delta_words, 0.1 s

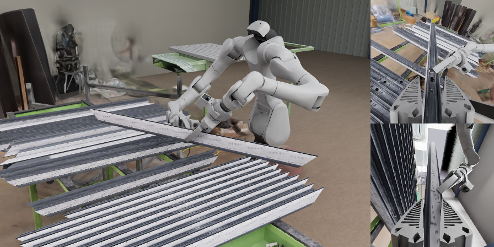R 10 626 1564, 19 -9 -98, 4 -99 10, 56. L 32 612 1540, -53 69 49, 49 -22 84, 77. Camera 955, 0 34 94, 100 0 0

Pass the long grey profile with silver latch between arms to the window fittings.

R tipaway 0 close 40 L down 6 away 2 tipaway 0 close 1
